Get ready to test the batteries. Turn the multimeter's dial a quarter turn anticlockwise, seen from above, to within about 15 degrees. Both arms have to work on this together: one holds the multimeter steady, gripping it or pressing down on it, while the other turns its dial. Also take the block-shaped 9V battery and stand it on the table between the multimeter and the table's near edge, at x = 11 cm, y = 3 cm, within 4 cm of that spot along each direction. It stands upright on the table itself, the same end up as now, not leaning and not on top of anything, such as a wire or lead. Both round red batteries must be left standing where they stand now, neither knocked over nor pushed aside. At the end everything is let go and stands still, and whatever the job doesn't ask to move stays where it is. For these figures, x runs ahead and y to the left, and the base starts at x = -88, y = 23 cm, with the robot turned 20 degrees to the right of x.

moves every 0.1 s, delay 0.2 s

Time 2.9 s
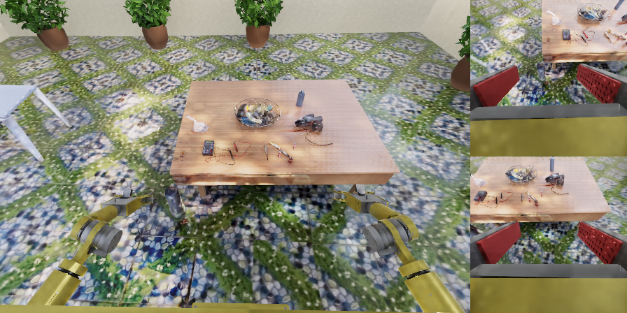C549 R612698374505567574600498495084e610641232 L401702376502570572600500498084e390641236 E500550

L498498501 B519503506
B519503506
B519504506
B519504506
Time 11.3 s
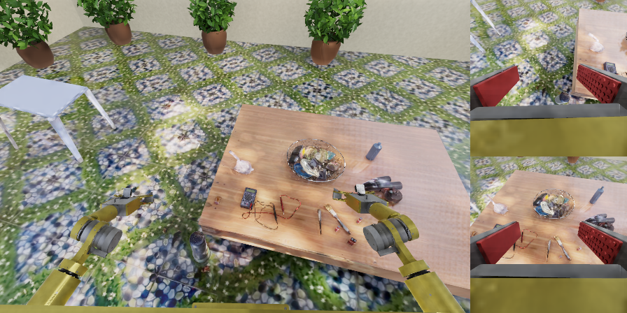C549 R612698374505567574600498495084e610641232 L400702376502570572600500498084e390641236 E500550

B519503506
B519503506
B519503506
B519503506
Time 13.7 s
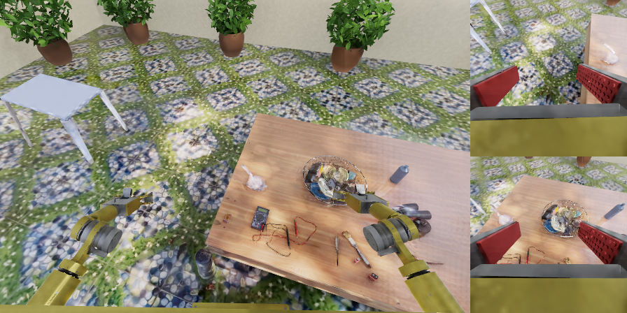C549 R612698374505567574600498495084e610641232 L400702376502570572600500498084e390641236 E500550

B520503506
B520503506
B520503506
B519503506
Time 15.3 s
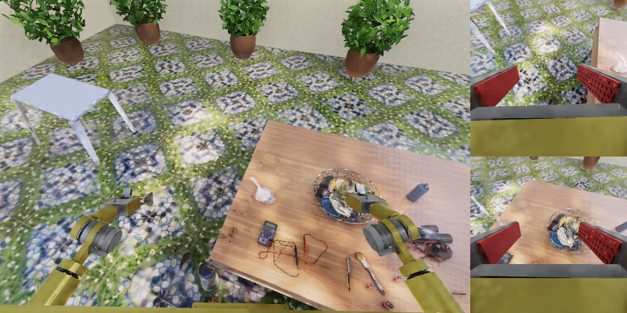C549 R612698374505567574600498495084e610641232 L400702376502570572600500498084e390641236 E500550

B519503506
B519503507
B519503507
B519503506
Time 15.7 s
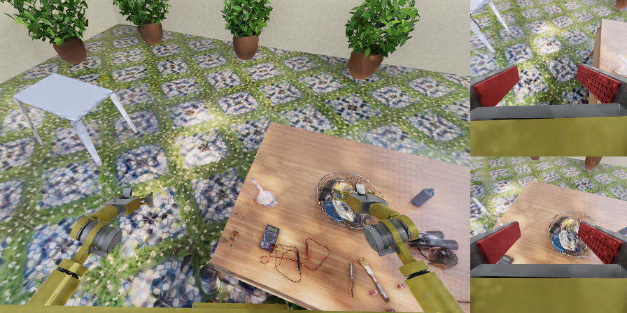C549 R612698374505567574600498495084e610641232 L400702376502570572600500498084e390641236 E500550

B520503506
B520503506
B520503506
B519503506
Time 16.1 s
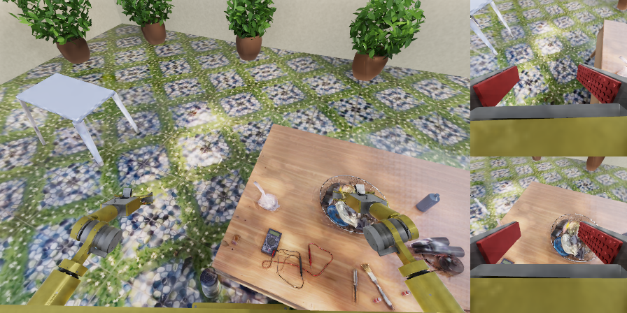C549 R612698374505567574600498495084e610641232 L400702376502570572600500498084e390641236 E500550

B519503506
B519503506
B519503506
B514503505
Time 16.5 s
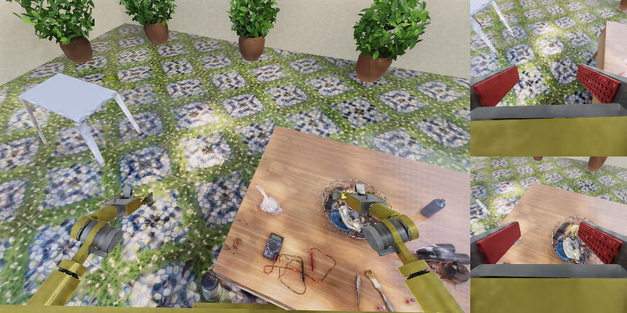C549 R612698374505567574600498495084e610641232 L400702376502570572600500498084e390641236 E500550

B509502503
hold
hold
hold
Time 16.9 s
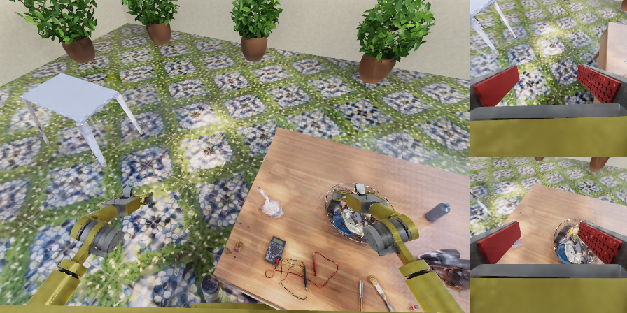C549 R612698374505567574600498495084e609641232 L400702376502570572600500498084e390641236 E500550

hold
R503499495500503500500 L507499498500501499500
R505499491499506500500 L513499496
R509500481498512501500e488501489 L524499491501503498500
R513500473498517501500e483500485 L534498488501506496500
R517500463496522500500 L545497484501507495500
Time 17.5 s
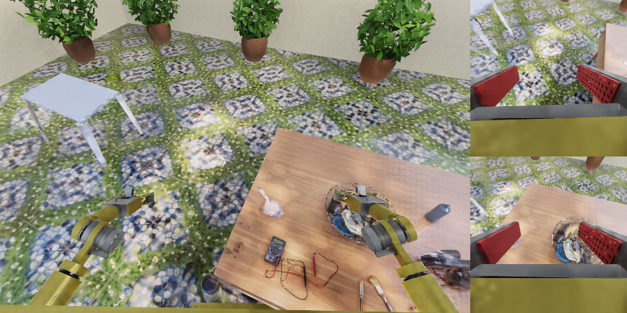C549 R614698371510568573599498488084e604641230 L404701375503569572600499496084e391641235 E500550

R521500456496528502500 L554496481502508495500
R521500452496530503500e462495489 L560497478501509494500
R523500450496531503500e476496495 L562497478500509493500
R524498452497530503500 L562495479501509493500
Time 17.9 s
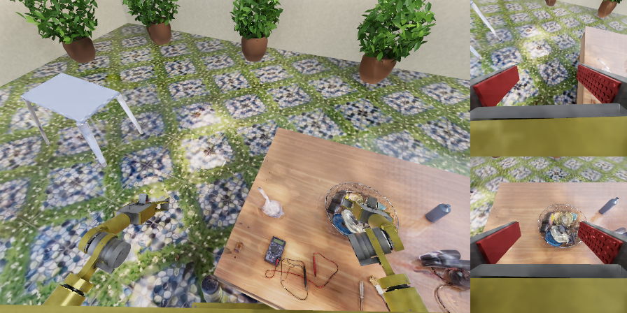C549 R622697353534572560588498452084e589640225 L424700367517567573598492485084e394641228 E500550

R523499451497530504500 L561495479500509493500
R523499451497531504500e487497508 L562496478499509493500
R523500451497531504500e500500511 L562496478500510493500
R525498453498530504500 L562496478499510493500e499501502
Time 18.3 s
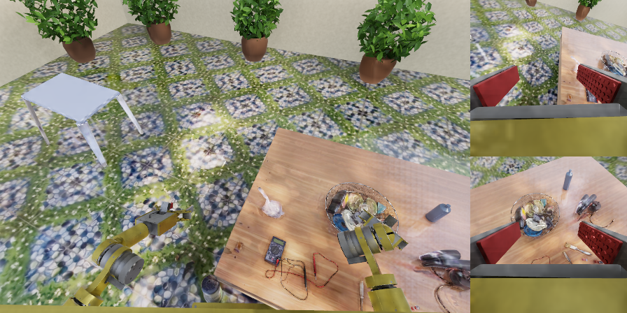C549 R633698330553577534555499417084e577638225 L451698357534564569594482471084e397641224 E500550

R524498452499531504500 L562496478498509493500
R524499451500531504500e507501512 L562495479498510493500
R525498452500530505500e511502512 L561494479498510493500
R525498452500530505500 L561494479498510494500
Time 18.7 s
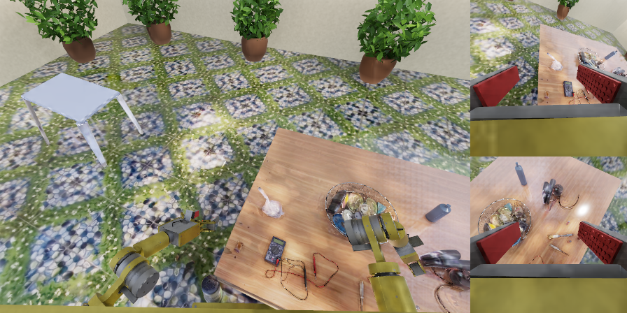C549 R643697308558581505510499401084e576638231 L478696346550561562586471459084e399641224 E500550

R525498452501531504500 L562495479497510494500
R524498453502531504500e520503509 L560495480496509494500e506502522
R523498455502529504500e529505505 L557494481497509494500e505501525
R522498463502523502500 L548495484498508495500
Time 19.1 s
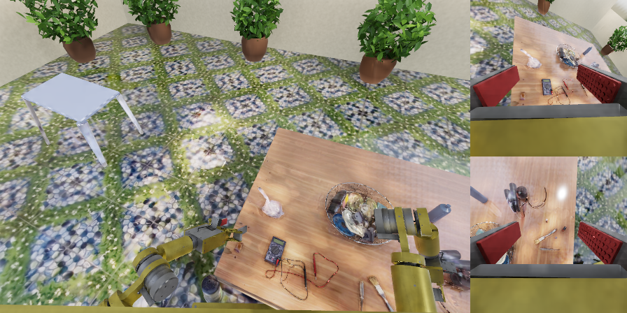C549 R652697286548585480463499407084e580638236 L505694336564558550576460448084e403642230 E500550

R517498471502520501500 L539497487497507496500
R511499478501514501500e519502499 L527497491498505498500
R507499487501508501500e520503494 L516498495499503499500
R505499494500503501500 L508499497
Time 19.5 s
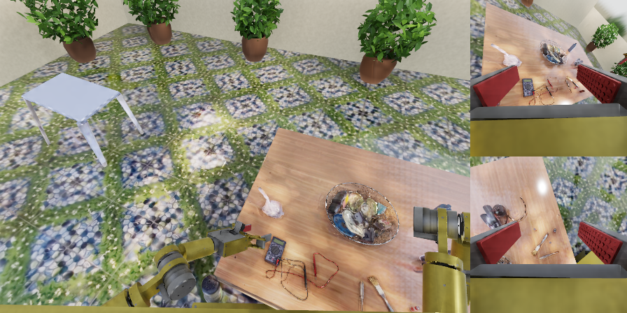C549 R660697271536588468434500425084e588639238 L524693329573555540567453442084e406642238 E500550

R502499499
hold
hold
hold
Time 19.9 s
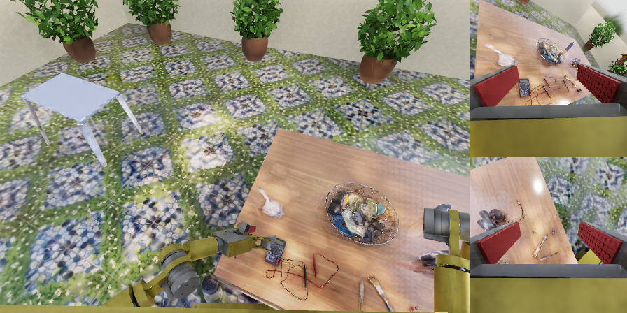C549 R661696268533588467430499429084e592640237 L527692328574555538565452441084e408643240 E500550

R500507500e499507499 L500506500e501507498
R500514500e499514499 L500513500e501514498
R500518500e500516499 L500518500e500516499
R500517499e500516499 L499518500e499516500
R500517500e500517499 L500518500e499517500
R500517500e500517500 L500517500e500517500
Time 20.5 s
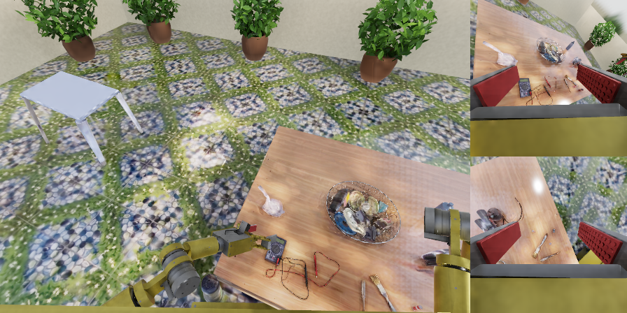C549 R661696268533588467430500429084e592640237 L527692328575555538565452441084e408642240 E500550

R500518500e499518500 L500518500e500518499
R500518500e499518500 L500517500e500518500
R500517500e500518500 L500517500e499518500
R500517500e500517499 L500517500e500517500
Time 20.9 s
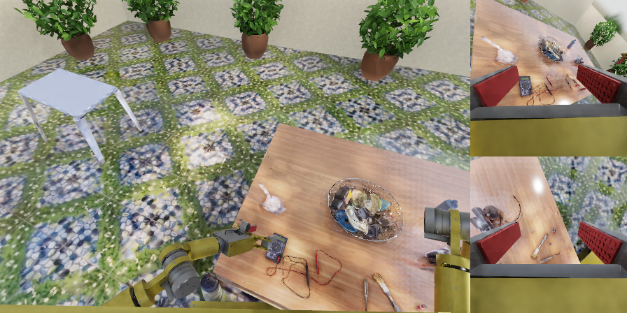C549 R661696269533588467430500429084e592640237 L527692328575555538565452441084e408642240 E500550

R500518500e500517499 L500518500e500517499
R500517500e500518499 L500518500e500518500
R500517500e500518500 L500518500e499518500
R500518500e499517500 L500517500e500517500
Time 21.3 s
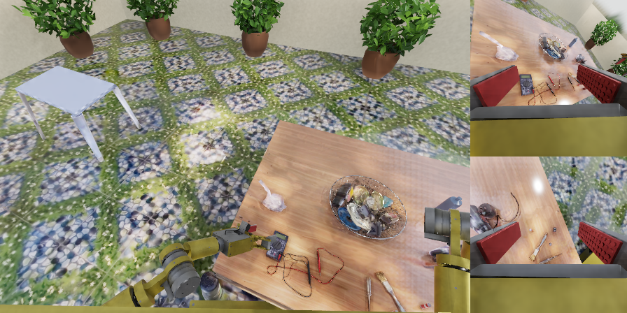C549 R661696268533588467430500429084e592640237 L527692328575555538565452441084e408642240 E500550

R500518500e499517500 L500517500e500517499
R500517500e500518500 L500518500e500518499
R500517500e500518499 L500517500e500518500
R500518500e500517499 L500517500e499517500
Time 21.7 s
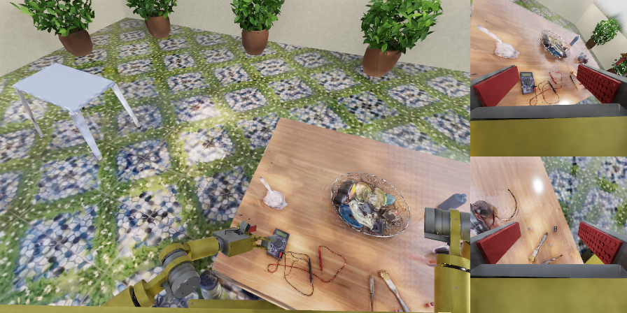C549 R661696269533588467430500429084e592640237 L527692328575555538565452441084e408642240 E500550

R500517500e500517499 L500518500e499517500
R500517500e500518500 L500518500e500518499
R500518500e499518500 L499517500e500518499
R500518500e499517500 L500517500e499517499
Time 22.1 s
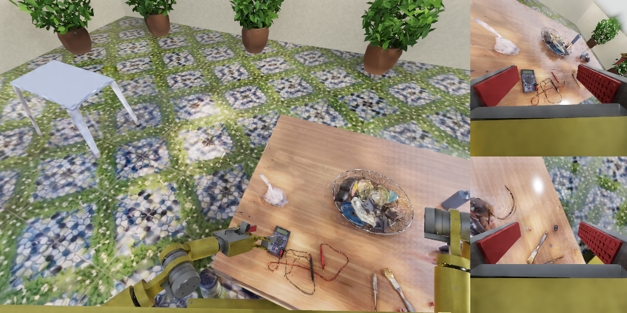C549 R661696268533588467430500429084e592640237 L527692328575555538565452441084e408642240 E500550

R500517500e500517499 L500518500e500517500
R500517500e500518499 L500517500e500518500
R500517500e500518500 L500518500e500518500
R500518500e499518499 L500518500e500518500
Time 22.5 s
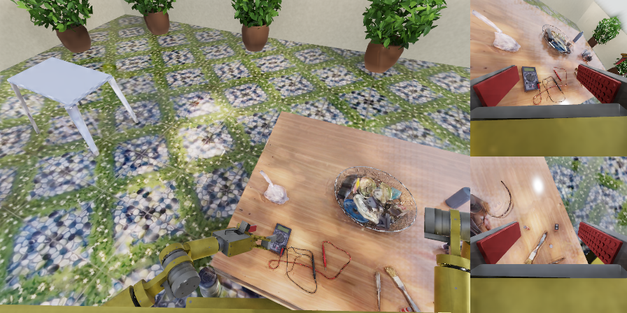C549 R661696268533588467430500429084e592640237 L527692328575555538565452441084e408642240 E500550

R500518500e499517499 L500517500e500517500
R500517500e500517499 L500517500e500517500
R500517500e500518499 L500517500e500518500
R500517500e499518500 L500517500e500518500
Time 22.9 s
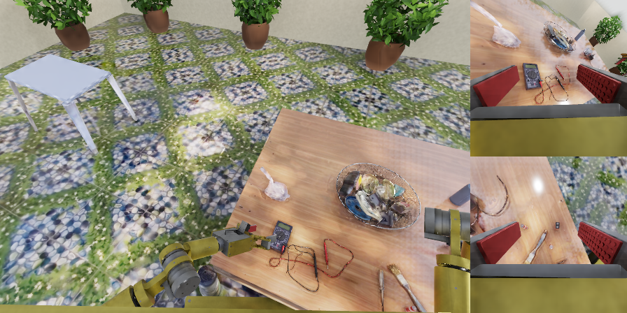C549 R661696268533588467430500429084e592640237 L527692328575555538565452441084e408642240 E500550

R500518500e499517500 L500518500e500518500
R500518500e500517499 L500518500e500517500
R500517500e500518499 L500517500e500517500
R500517500e500518499 L500517500e500518500
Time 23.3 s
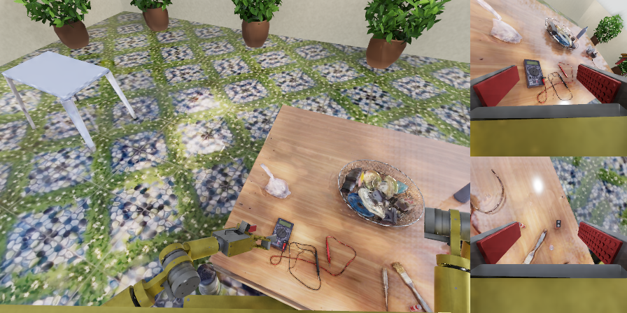C549 R661696268533588467430500429084e593640237 L527692328575555538565452441084e408642240 E500550

R500518500e500518499 L500518500e500518500
R500518500e499517500 L500518500e500517500
R500511500e499511500 L500512500e500511500
R500505500e500506499 L500505500e499506500
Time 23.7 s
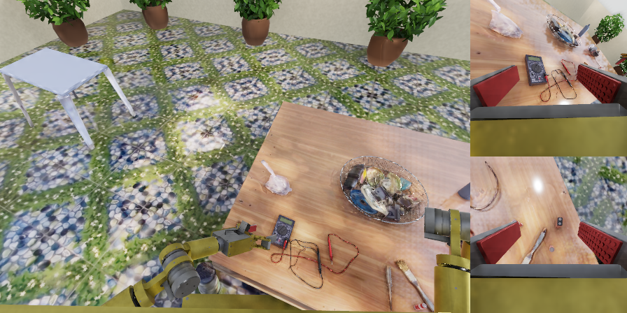C549 R661696268533588467430500429084e593639237 L527692328575555538565452441084e408642240 E500550

R500503500e500504499 L500502500e500504500
R500503500e499505500 L500503500e500505499
R500502500e499506500 L500503500e500506499
R499503500e500504500 L500503500e500504500
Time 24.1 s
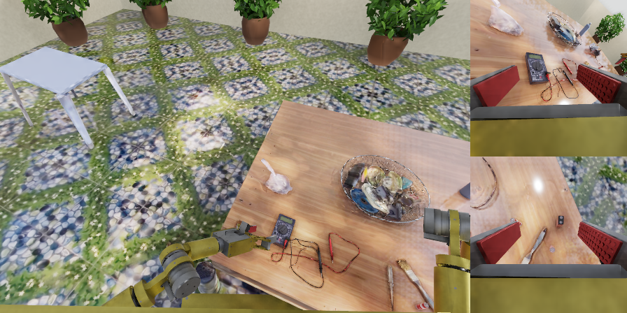C549 R661697269533588467430500429084e593640237 L527692328575555538565452441084e408642240 E500550

R500503500e500503499 L500503500e499503500
R500503500e500504500 L500503500e500504500
R500503500e499505500 L500503500e500505499
R500503500e500506501 L500503500e500506499
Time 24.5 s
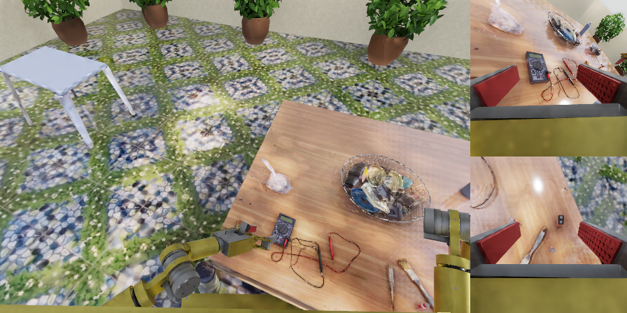C549 R661697269533588467430500429084e593640237 L527693328575555538565452441084e408642240 E500550

R500503500e500505500 L500503500e499505499
R500502500e500504500 L500502500e499504500
R500503500e499505500 L500502500e500505499
R500503500e499506500 L500503500e500506499
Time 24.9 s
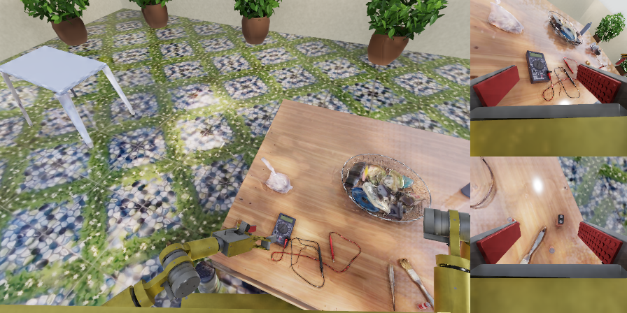C549 R661697268533588467430500429084e593640237 L527693328575555538565452441084e408642240 E500550

R500503500e500504500 L500504500e499504500
R500502500e500503499 L500502500e499503500
R500503500e500504500 L500503499e500504499
R500503500e499505500 L500503500e500505499
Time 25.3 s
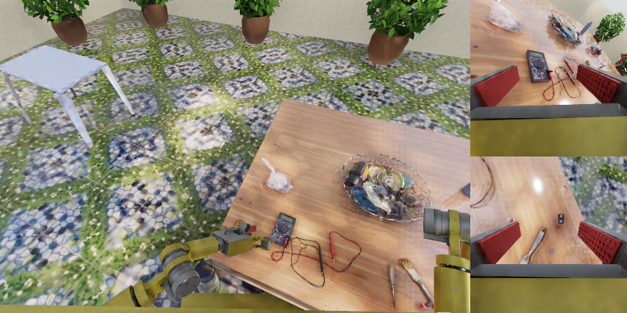C549 R661697268533588467430499429084e593640237 L527692328575555538565452441084e408642240 E500550

Re500505501 Le500505500
Re500503500 Le499503499
Re499501499 Le499501499
Re499501499 Le499501499
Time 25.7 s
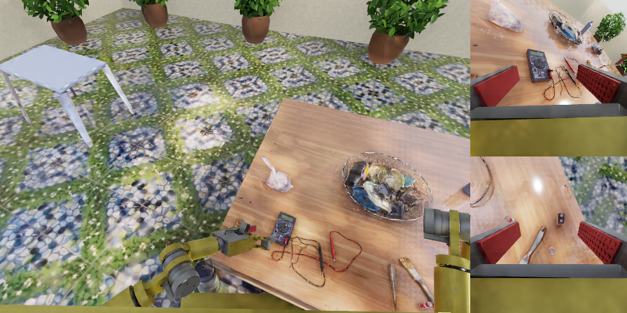C549 R661697268533588467430499429084e592640237 L527692328575555538565452441084e408642240 E500550

Re500501499 Le500501499
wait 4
R499505495500501499460
R499509490500502499460
R499517483500503500467
R500524479500503500487e507501475
R502526479499503500500e512501474
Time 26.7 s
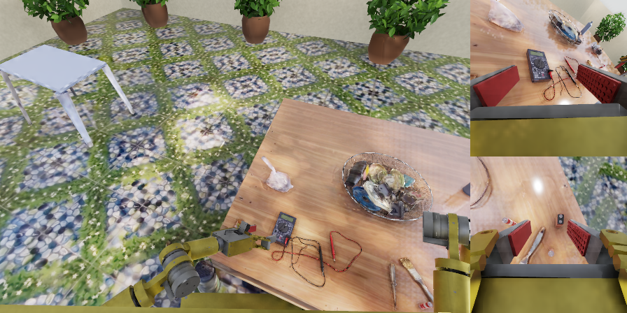C549 R661699266533588467429501430048e592640234 L527692328575555538565452441084e408642240 E500550

R506527480499502500505
R506523485
R506518490
R504512495e513500489
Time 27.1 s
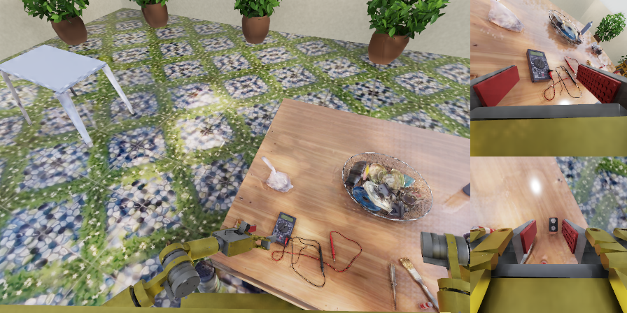C549 R662710258532588465426500433041e594640225 L527692328575555538565452441084e408642240 E500550

R503507496e514500489
R503503498
hold
hold
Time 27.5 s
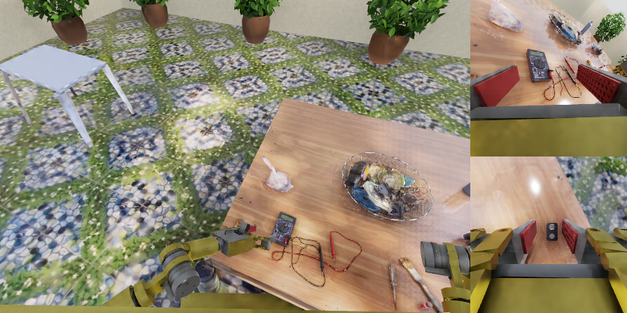C549 R664715256532588465426500433041e597640221 L527692328575555538565452441084e408642240 E500550

hold
R499501499500500500478
R499501499500500500478
R499500498500500500484
R498500498e507500493
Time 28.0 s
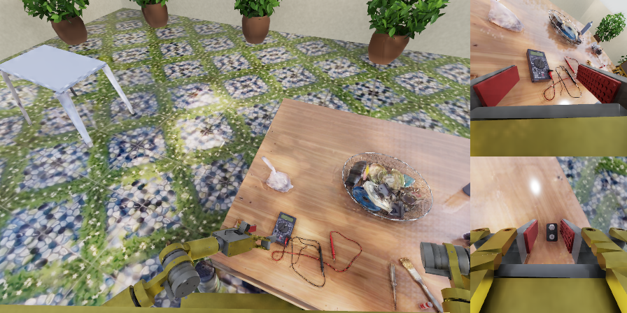C549 R664715255532588465426500433027e598640221 L527692328575555538565452441084e408642240 E500550

Re508500494
hold
hold
hold
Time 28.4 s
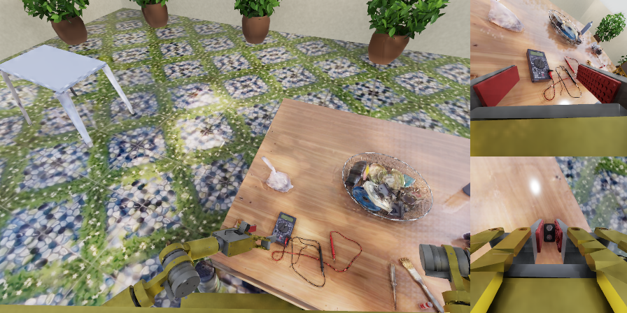C549 R663715255532588465426500433017e599640219 L527692328575555538565452441084e408642240 E500550

R500500500500500500496
hold
hold
hold
hold
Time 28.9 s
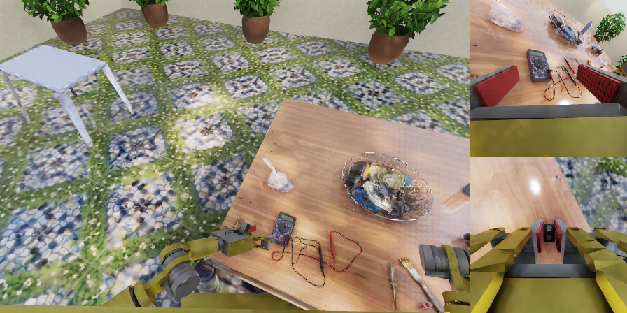C549 R663715255532588465426500433016e599640219 L527692328575555538565452441084e408642240 E500550

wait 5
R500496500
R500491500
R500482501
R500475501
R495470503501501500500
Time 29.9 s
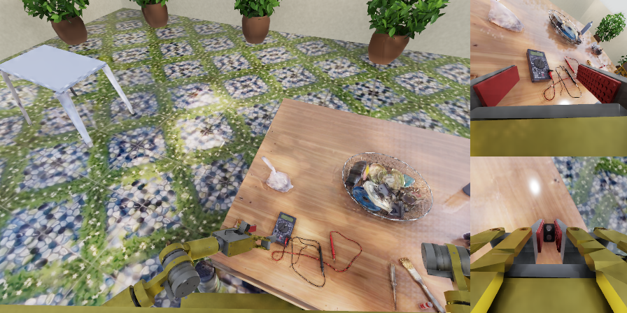C549 R663712254531588464425500434016e599640220 L527692328575555538565452441084e408642240 E500550

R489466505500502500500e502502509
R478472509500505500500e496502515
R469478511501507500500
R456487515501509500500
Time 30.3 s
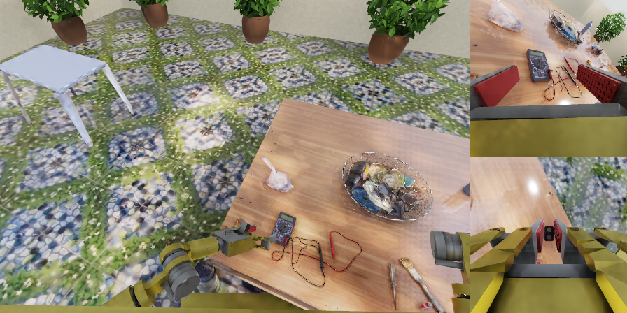C549 R659699255530588463423499436015e598640223 L527692328575555538565452441084e408642240 E500550

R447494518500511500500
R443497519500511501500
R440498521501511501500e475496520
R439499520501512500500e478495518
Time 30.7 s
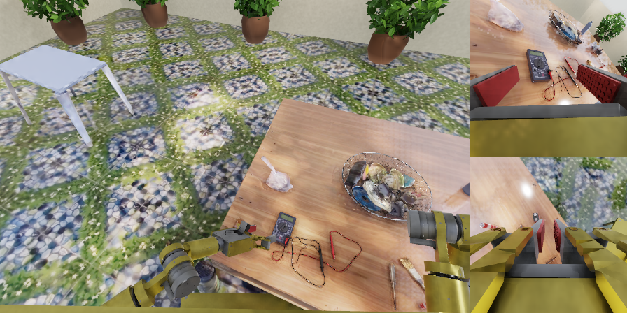C549 R640693262525588459414500448014e589640233 L527692328575555538565452441084e408642240 E500550

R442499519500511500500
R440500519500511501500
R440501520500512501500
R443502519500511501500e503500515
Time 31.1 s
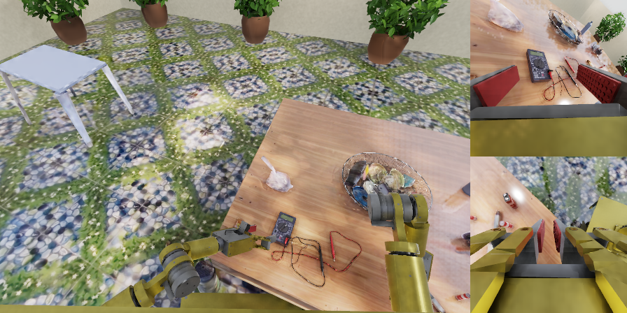C549 R614692270517588456406501466014e578637241 L527692328575555538565452441084e408642240 E500550

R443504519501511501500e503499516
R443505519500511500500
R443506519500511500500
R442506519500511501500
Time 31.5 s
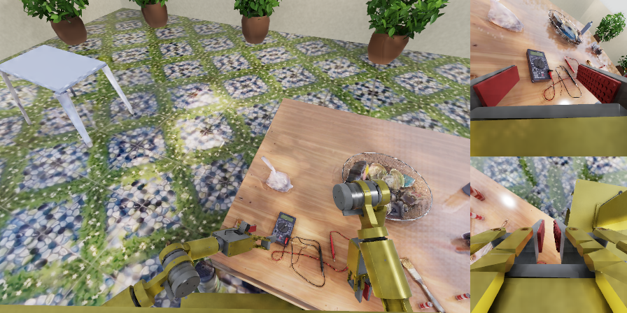C549 R589694279508588453401501485014e577636249 L527692328575555538565452441084e408642240 E500550

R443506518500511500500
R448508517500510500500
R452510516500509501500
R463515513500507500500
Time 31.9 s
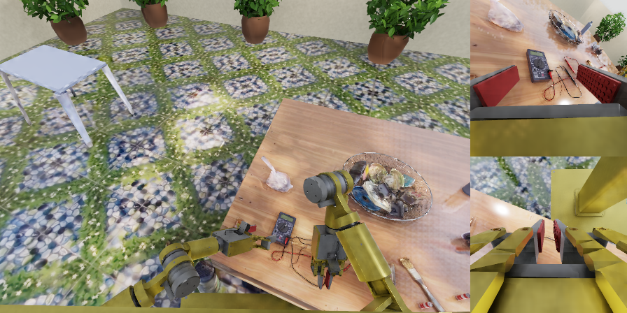C549 R564697288499588453400501503014e576634257 L527692328575555538565452441084e408642240 E500550

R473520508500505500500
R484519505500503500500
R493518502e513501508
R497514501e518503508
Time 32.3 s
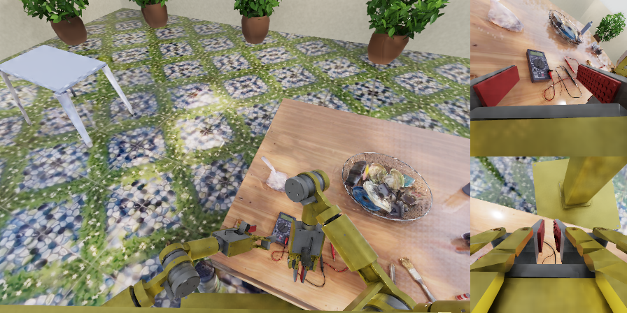C549 R549704293494588454401501514014e576632263 L527692328575555538565452441084e408642240 E500550

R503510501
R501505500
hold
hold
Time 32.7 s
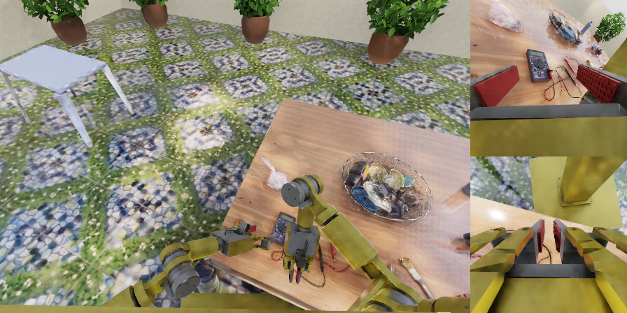C549 R547709294494588453401500514014e580632265 L527692328575555538565452441084e408642240 E500550

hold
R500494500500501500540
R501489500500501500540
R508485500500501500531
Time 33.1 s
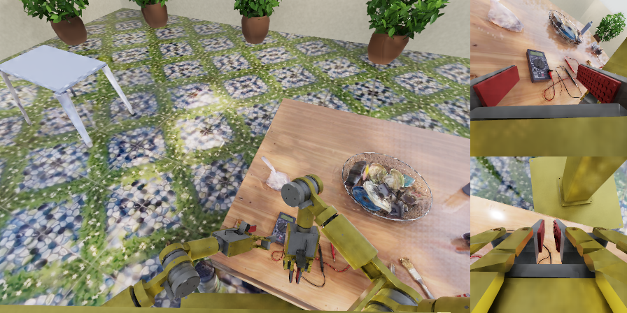C549 R547709294494588453401501514019e581632265 L527692328575555538565452441084e408642240 E500550

R514481499500503500512e522505502
R526480499500505500500e533508500
R541481499501505500500
R549487497501508500500
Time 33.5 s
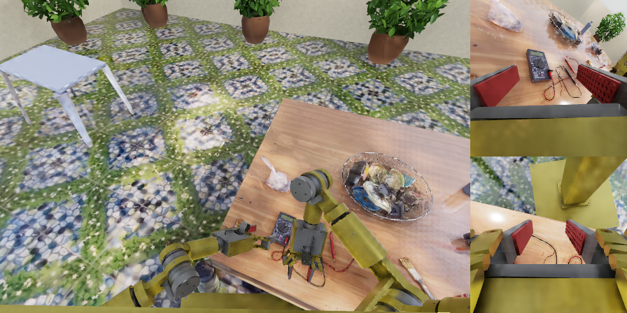C549 R552701293492588453402501518053e585633265 L527692328575555538565452441084e408642240 E500550

R557493497500510500500
R561495496500511500500e540506487
R562495496500511499500e539504487
R562496495500510499500
